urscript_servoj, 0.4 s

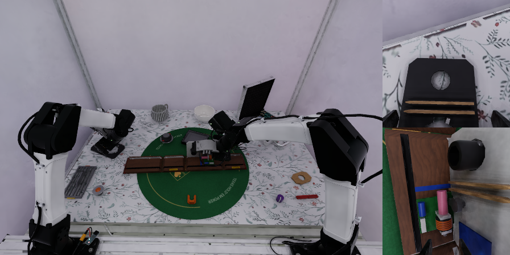R joints 43 113 81 -31 2 -52, 351 -85 64, 36 27 -89, 93 2 38, 28. L joints -12 123 81 -36 -44 -76, 441 427 30, 29 65 -70, 93 -38 4, 94. Camera -167 -1 655, 76 2 -65, 2 -100 0
servoj([0.7455, 1.9772, 1.4081, -0.5377, 0.0396, -0.9026]) # right
rq_move(180) # right
servoj([-0.2170, 2.1505, 1.4106, -0.6237, -0.7757, -1.3194]) # left
rq_move(1) # left

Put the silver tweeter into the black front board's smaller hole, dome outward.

rq_move(182) # right
servoj([-0.2148, 2.1534, 1.3881, -0.6164, -0.7641, -1.2904]) # left
